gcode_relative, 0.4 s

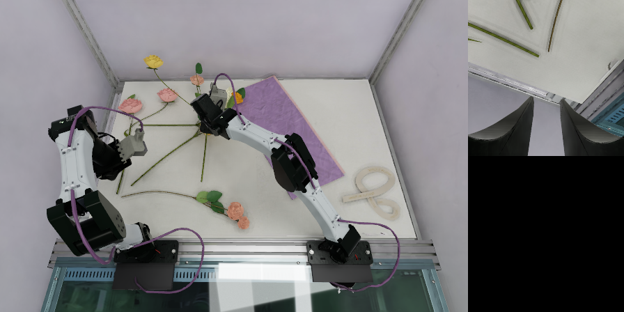R 450 129 79, 69 22 -69, -1 96 30, 4. L 204 400 176, 10 -15 -98, -90 -43 -3, 27. Camera -172 7 950, 49 2 -87, 1 -100 -2

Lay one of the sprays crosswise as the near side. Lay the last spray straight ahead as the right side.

T1 G91 G1 X7.2 Y14.9 Z-17.9 A0.6 B-0.2 C0.0 S0.0
T2 G91 G1 X-1.0 Y5.3 Z6.2 A0.1 B0.0 C1.9 S27.9
